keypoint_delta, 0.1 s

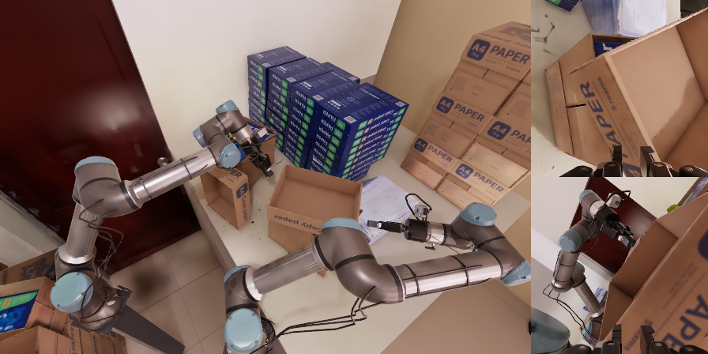R 381 771 475, -96 10 24, 22 81 54, 20. L 13 743 697, 52 77 -36, 47 -62 -63, 20. Camera 1120, 0 74 67, 100 0 0

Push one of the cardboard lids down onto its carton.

R513497516503547500510518512 L492509493489505492514498519
